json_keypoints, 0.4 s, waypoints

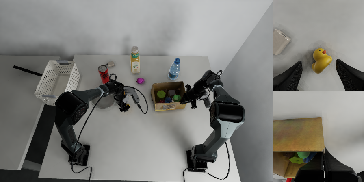R 287 -244 92, -7 43 -90, -99 -12 3, 3. L 280 95 42, 8 -15 -99, -91 -42 -1, 72. Camera -167 -8 939, 52 3 -85, 5 -100 -1
{"right": {"points": [295.8, -295.0, 200.3, 298.4, -242.6, 91.7, 275.1, -245.4, 92.4]}, "left": {"points": [270.6, 113.0, 160.7, 238.0, 75.4, 42.2, 321.6, 113.8, 42.7]}}

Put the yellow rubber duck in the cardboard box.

{"right": {"points": [295.1, -295.0, 200.1, 294.5, -242.2, 91.9, 274.7, -244.7, 92.6]}, "left": {"points": [271.9, 107.8, 141.3, 235.5, 75.5, 22.3, 322.0, 107.9, 22.9]}}
